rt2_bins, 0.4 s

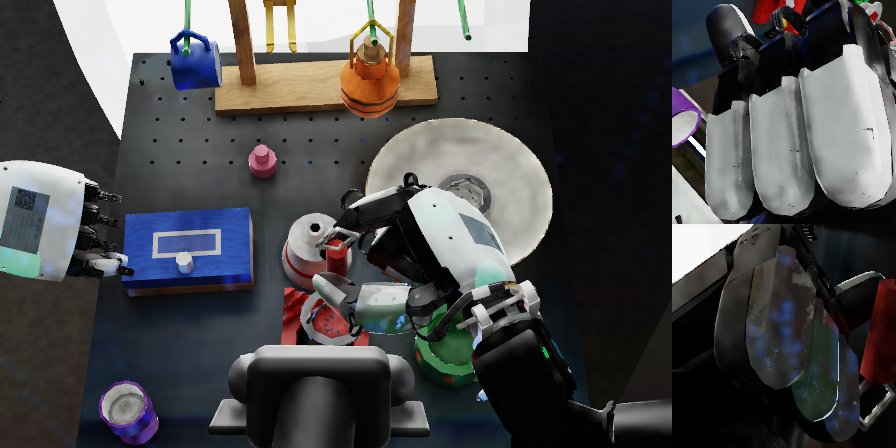R 326 14 205, 11 97 -23, -99 11 -1, 11, tips 23 87 74, 26 53 79, 22 75 6, 41 72 -3, 58 70 -12. L 389 257 112, -5 -4 -100, -15 -99 5, 75, tips 24 -121 80, 27 -23 89, 13 -78 8, 31 -76 -3, 47 -74 -13. Camera 3 0 859, 48 1 -87, 0 -100 -1

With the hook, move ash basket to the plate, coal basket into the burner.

0 129 132 119 128 128 128 249 128 128 128 128 128 128 128 128 128 128 128 128 128 128 128 128 128 128 128 128 128 38 128 128 128 128 128 128 128 128 128 128 128 128 128 128 128
